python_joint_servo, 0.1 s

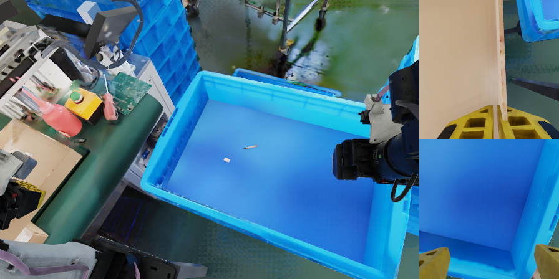R joints 11 87 60 -49 0 0, 303 -171 277, 24 4 -97, 20 -98 0, 69. L joints 88 87 58 -67 27 101, 81 451 277, 45 -11 -89, -19 -98 3, 2. Camera 80 -20 744, 40 28 -87, 30 -94 -16
right.servo_j([0.193, 1.510, 1.050, -0.860, 0.005, -0.004])
right.gripper.move(0.069)
left.servo_j([1.538, 1.515, 1.005, -1.175, 0.473, 1.759])
left.gripper.move(0.002)

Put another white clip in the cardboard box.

right.gripper.move(0.070)
left.servo_j([1.515, 1.583, 1.072, -1.137, 0.481, 1.732])
